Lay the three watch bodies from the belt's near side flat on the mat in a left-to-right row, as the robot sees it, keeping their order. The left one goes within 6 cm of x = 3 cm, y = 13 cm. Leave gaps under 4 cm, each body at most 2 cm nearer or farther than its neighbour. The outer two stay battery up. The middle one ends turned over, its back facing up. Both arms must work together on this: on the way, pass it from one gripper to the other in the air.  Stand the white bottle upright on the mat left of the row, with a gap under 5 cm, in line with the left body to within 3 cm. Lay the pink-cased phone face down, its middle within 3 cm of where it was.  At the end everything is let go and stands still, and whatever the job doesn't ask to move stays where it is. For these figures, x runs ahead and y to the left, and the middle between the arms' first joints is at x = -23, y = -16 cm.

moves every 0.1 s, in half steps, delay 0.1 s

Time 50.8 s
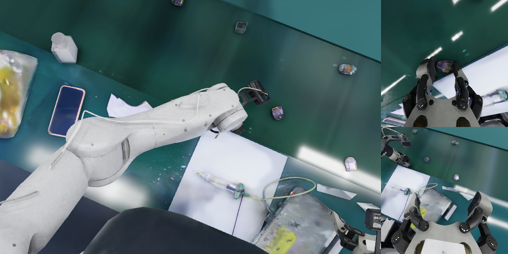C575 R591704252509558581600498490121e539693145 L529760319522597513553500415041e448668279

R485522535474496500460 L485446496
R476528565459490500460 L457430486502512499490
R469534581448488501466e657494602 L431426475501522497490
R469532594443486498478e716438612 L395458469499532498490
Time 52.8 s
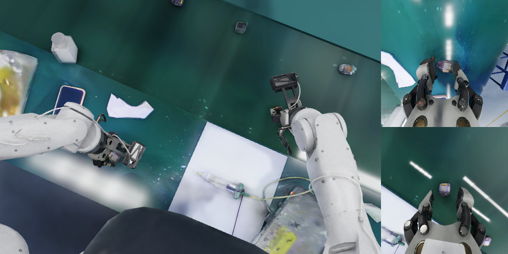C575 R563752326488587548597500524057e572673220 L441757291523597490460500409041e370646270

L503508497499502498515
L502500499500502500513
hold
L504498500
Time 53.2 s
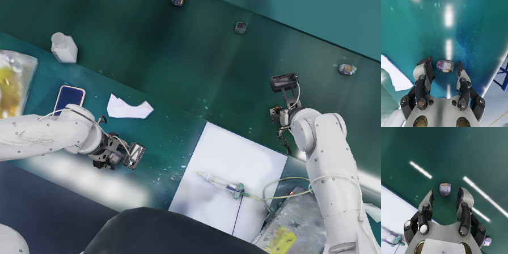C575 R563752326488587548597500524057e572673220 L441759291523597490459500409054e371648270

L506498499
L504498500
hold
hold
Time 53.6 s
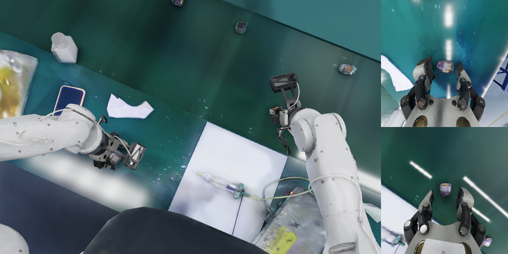C575 R562752326488587548597500524057e572673220 L441759291523597490459500409054e371648270

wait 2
R499514507501496502500
R498528512501492502500
R499532509
R498526505
R497518503
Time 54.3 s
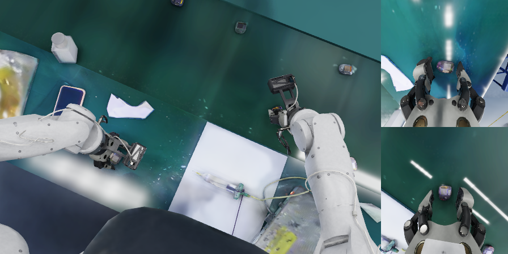C575 R562757327486586548596500527057e569673223 L441759291523597490459500409054e371648270

R498510501
R499504503500498500460
R501500502500498500460
R501498502500500500460
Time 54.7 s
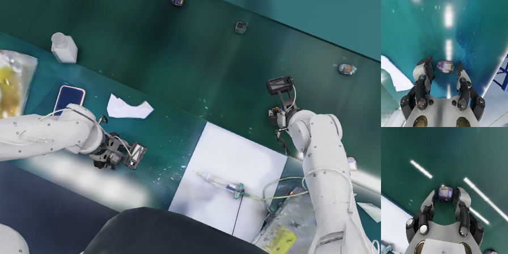C575 R562760327485586548596501528039e567673224 L441759291523597490459500409054e371648270

R501496502500500500468
R501496502500500500468
R501498502500500500468
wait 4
R494472496 L500476500
R489444494 L500450500
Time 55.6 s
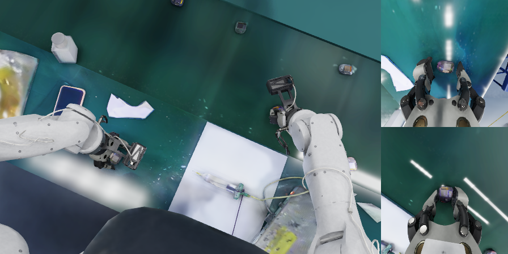C575 R562758327486587548596501528033e568673224 L442758290523597489459500409054e371647270

R474412485501500508490 L526432504499500478512
R462398473503502516490 L552426504498500460512
R440412462508502538490 L561430506498498449508
R422434451509502557490 L569434503498498444500
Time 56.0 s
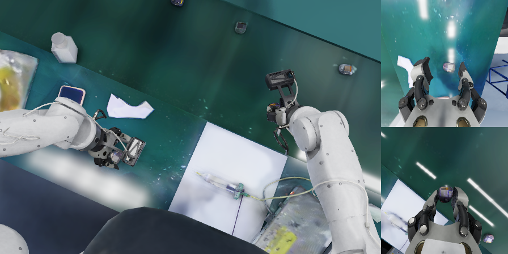C575 R553741324477584549596511528033e576673216 L450744290543590488459507409065e367641268

R423456442505504563490 L568440501498500444500
R422458444506504565490e494548424 L568440501497500442500
R422460444507504562490e484550426 L568442501495500443500
R419460443505504563490 L570444500495500443500
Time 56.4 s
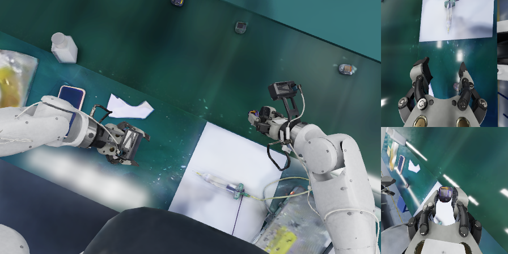C575 R536729314443562554582550528033e578680202 L466729291577562486466522409066e366640267

R419460443506504565490 L572442500495500443500
R419460443506504565490 L572442500495500443500
R416462442505504563490 L567446499496500445500e530566500
R413460444505504563490 L563450499496500450500e533570497
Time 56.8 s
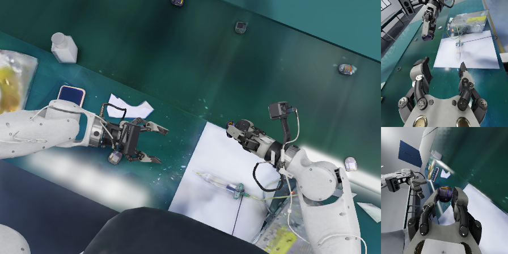C575 R519719304423527558551581530033e573688189 L482716291596524484477531408066e370649268

R416460447504502561490 L544466501496498465500
R421464449506502559490e428538455 L530480500499500477500
R443472464504502544490e437530466 L513492501500500489500
R458484474500502530490 L504500500
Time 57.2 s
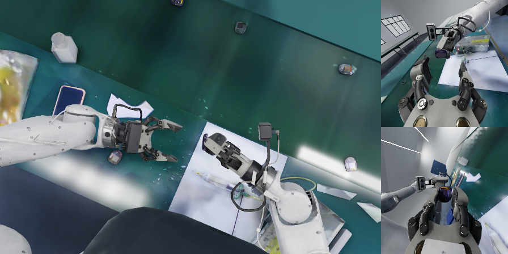C575 R503710294420490559514593534033e563695181 L490708291599500484485534407066e375658268

R483492490500502515490
R494500496
hold
hold
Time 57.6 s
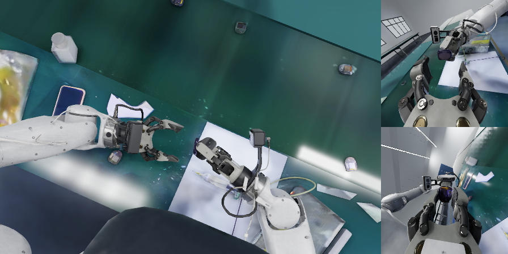C575 R499708291422482560505594534033e558697178 L491708291599500484485534407066e376659268

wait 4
L514500498
L531500496
L541498493
L540496492
L534496494
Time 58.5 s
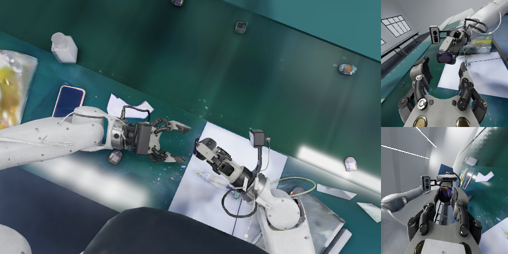C575 R499708291422482560505594534033e558697178 L496709290599501484485534407066e378661269

L530496494
L517496495500500500460
L507498497500500500460
L502498499500500500460
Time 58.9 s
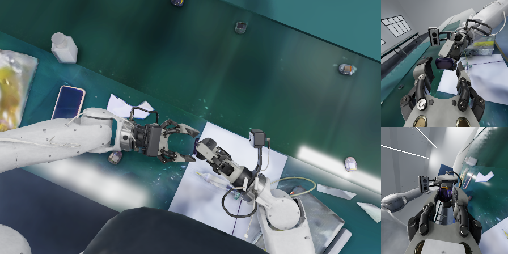C575 R499708291422482560505594534033e558697178 L501709289599501485485534407048e380663269

L501500497500502500460
L501500497500502500460
L501500497500500500460
hold
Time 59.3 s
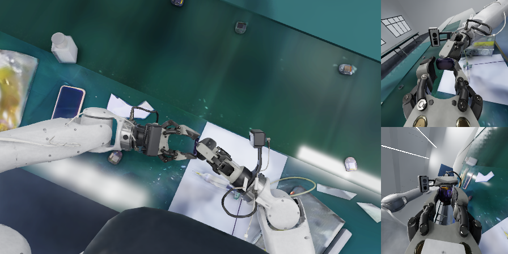C575 R499708291422482560505594534033e558697178 L501709290599501485485534407041e380663269

hold
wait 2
R500500500500500500520
R500500500500500500520
R500500500500500500517
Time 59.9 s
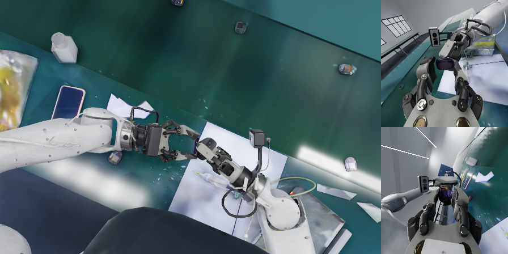C575 R499708291422482560505594534041e558697178 L501709289599501485485534407041e380663269

hold
hold
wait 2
R522506484 L474502505501500502490
R541510469 L449504509500500504490
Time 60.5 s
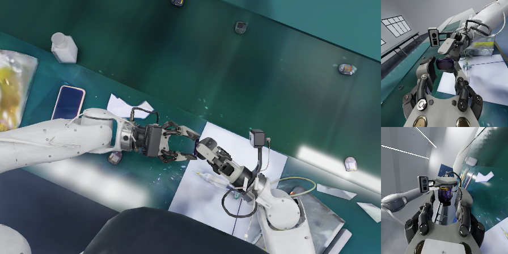C575 R500708291422482560504594534052e559696177 L500709289599501485485534407041e379662269

R583520471492496475500 L437528505504498529490
R611520479486492456500 L440546497507498551490
R634512493484492444500 L440548491506498560490
R634512499482490438500 L440546493507498562490
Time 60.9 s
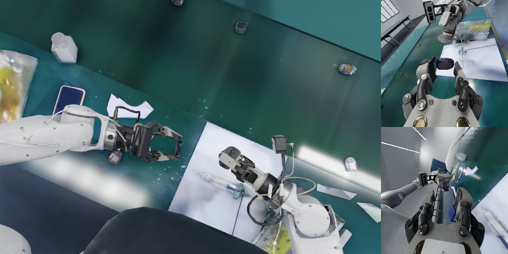C575 R516712286418502557521594527052e570691174 L488717290595527486478532408041e372653268

R636508503483490435500e573446519 L440546491509500561490
R637506504483490435500e559450527 L442546492508498560490
R634506503483490440500 L444546491507498558490
R635506505483490440500 L444544491507500558490
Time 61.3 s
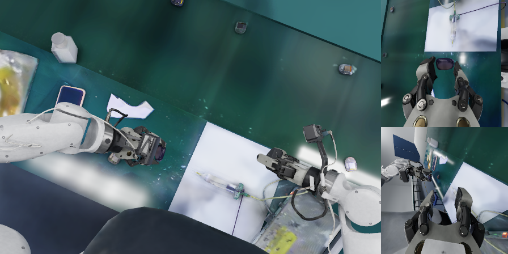C575 R542716285425546547559579518052e585680177 L475729288573568491467523409041e367644267

R637510504480490439500 L445544493506498560490
R637508504480490439500 L449544492506498560490e522538510
R635518505481492441505 L451544488507500558490e532554513
R632530504483492444505 L452546490507498556490
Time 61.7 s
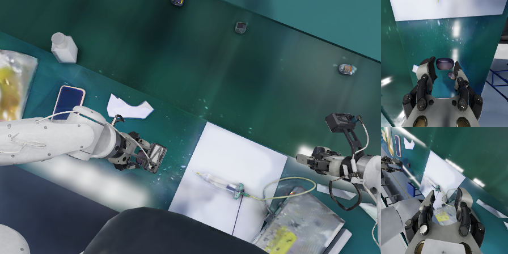C575 R570720285450580532587548514052e592671186 L461740288534594496460511409041e370648269

R623546504484492452500e514462544 L461546491504500546490
R615556503486492458500e509468542 L471546493503500538490
R613570499486494462500 L485552496501498523490
R606576503488496468500 L498556496499500509490
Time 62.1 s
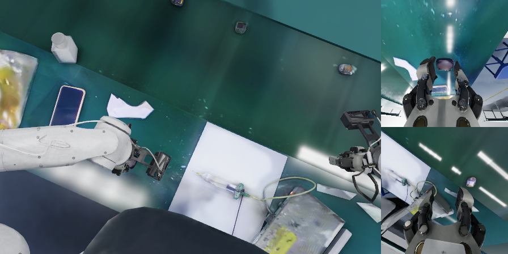C575 R596731285479596521597518516056e594665195 L452749286502600500459501409041e378658272

R586582502489496474500 L497550499
R572584500491496478500 L498542496
R538574501495498489500 L501522497500500500515
R508562499 L500506496499500498515
